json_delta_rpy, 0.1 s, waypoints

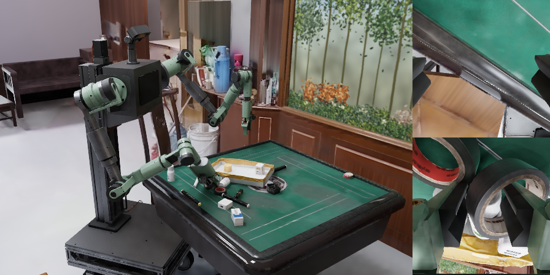R 401 -108 30, 18 58 -79, -98 1 -21, 27. L 421 437 107, 3 -4 -100, 2 -100 4, 75. Camera 936 -1678 866, -32 88 -34, 94 34 0

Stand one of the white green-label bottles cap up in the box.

{"right": {"position": {"x": -1.4, "y": -0.5, "z": 14.3}, "rotation": {"roll": -0.4, "pitch": 0.4, "yaw": 0.0}, "grip": 0.31}, "left": {"position": {"x": 0.3, "y": -0.1, "z": 0.3}}}
